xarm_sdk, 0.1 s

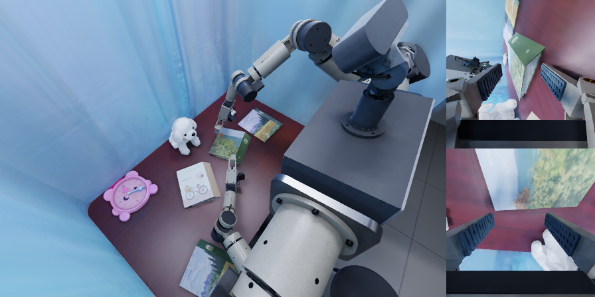R 496 -127 59, 18 17 -97, -32 94 10, 74. L 317 -20 47, 50 -78 -37, -29 25 -92, 61. Camera 76 353 821, 35 -43 -83, -77 -64 0
right.set_servo_cartesian([496.1, -126.5, 59.5, 173.9, 13.1, -162.8])
right.set_gripper_position(836)
left.set_servo_cartesian([316.9, -19.9, 46.8, -112.0, -5.9, -145.0])
left.set_gripper_position(681)

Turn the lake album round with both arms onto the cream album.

right.set_servo_cartesian([496.9, -127.2, 52.9, 174.0, 13.1, -162.7])
right.set_gripper_position(848)
left.set_servo_cartesian([317.3, -20.6, 46.0, -112.0, -6.0, -145.0])
left.set_gripper_position(696)
